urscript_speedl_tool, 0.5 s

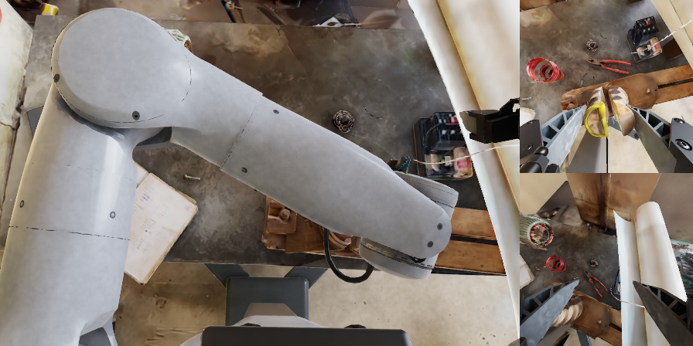R 324 531 232, -15 84 53, 97 1 25, 82. L 174 666 111, 8 97 24, 95 0 -32, 60. Camera 904, 0 97 25, 100 0 0

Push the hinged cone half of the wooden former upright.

speedl(in_tool([0.000, 0.000, 0.000, 0.00, 0.00, 0.00]), a=5) # right
rq_move(1) # right
speedl(in_tool([0.000, 0.016, 0.000, 0.00, 0.00, 0.00]), a=5) # left
rq_move(130) # left
